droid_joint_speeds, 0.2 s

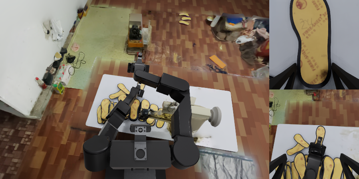R joints -87 6 83 -77 -76 -76 68, 594 -3 377, 55 0 -84, -9 -99 -6, 99. L joints 47 8 -40 30 26 6 -46, 605 -18 15, 42 -18 -89, -36 -93 1, 66. Camera -120 41 1312, 50 -2 -86, 0 -100 2

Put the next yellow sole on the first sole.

[0.00, 0.00, 0.00, 0.00, 0.00, 0.00, 0.00, 0.00, 0.00, 0.00, 0.00, 0.00, 0.00, 0.00, 0.00, 0.32]
